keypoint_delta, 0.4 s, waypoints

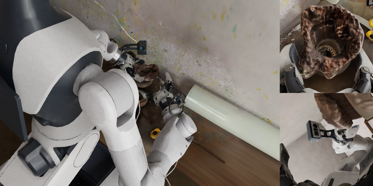R 62 878 840, -40 -16 90, -73 65 -21, 126. L 15 913 917, 74 67 -1, -1 -1 -100, 96. Camera 1114, 0 75 66, 100 0 0

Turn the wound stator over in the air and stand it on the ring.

R509490498474537520528585487 L490537504499501540497502458
